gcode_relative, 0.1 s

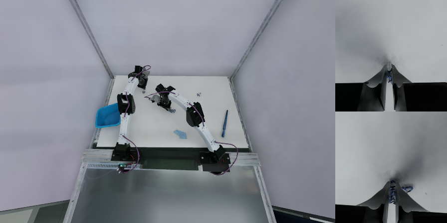R 385 36 15, 6 20 -98, 97 -25 1, 12. L 599 249 24, 48 -17 -86, -34 -94 0, 12. Camera -161 13 952, 49 2 -87, 3 -100 0

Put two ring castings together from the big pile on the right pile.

T1 G91 G1 X0.3 Y0.0 Z0.0 A0.0 B0.0 C0.0 S0.0
T2 G91 G1 X-0.1 Y0.0 Z-0.5 A0.0 B0.0 C0.0 S0.0
